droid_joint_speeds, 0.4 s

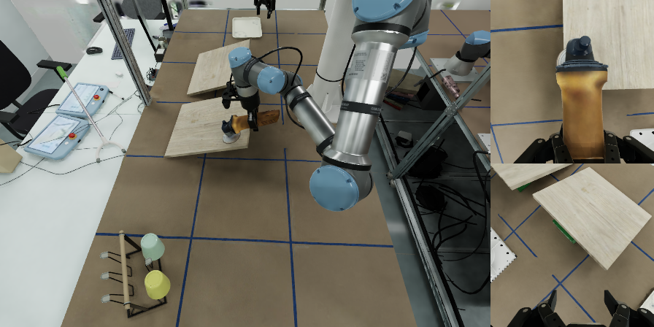R joints 53 -103 142 -87 127 9, 320 -423 294, 5 17 -98, 69 -72 -9, 83. L joints -52 -100 -129 -65 -131 -40, 358 392 242, -20 0 -98, -6 -100 1, 54. Camera 374 1121 1000, 3 -57 -82, -100 -3 -1

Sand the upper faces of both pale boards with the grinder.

[0.00, 0.00, 0.00, 0.00, 0.00, 0.00, 0.06, 0.07, 0.08, 0.02, -0.12, 0.00, -0.07, 0.83]
